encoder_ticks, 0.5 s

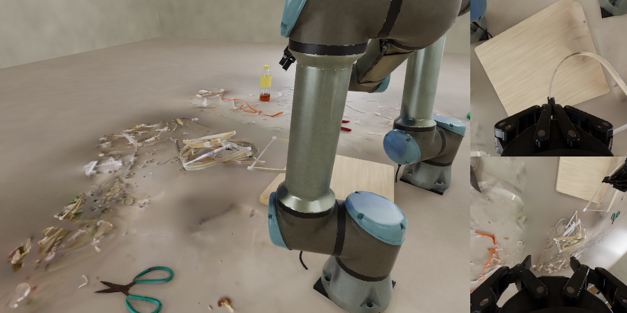R joints 65 -81 90 -104 -55 -39, 637 -282 313, 29 50 -82, -35 85 39, 87. L joints 31 -91 120 -121 -94 -48, 325 -13 134, -5 -3 -100, 17 98 -4, 1. Camera -107 822 594, 60 -64 -48, -73 -68 0
2793,1127,3075,861,1417,1607,87,2398,1016,3413,676,980,1496,1

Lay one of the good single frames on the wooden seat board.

2793,1127,3075,861,1417,1607,87,2182,975,3576,543,1024,1399,0
